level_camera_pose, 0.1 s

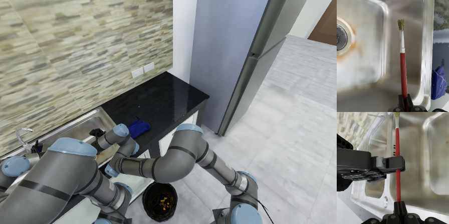R -529 782 375, -84 45 -30, 33 87 36, 5. L -590 788 413, 51 64 57, 41 -77 49, 6. Camera 872, -2 73 68, 100 3 0
R368696344416545470533587536005 L352697353551564557541423549006

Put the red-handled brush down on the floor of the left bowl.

R368696344416545470533587536026 L353697353551564557541423549000
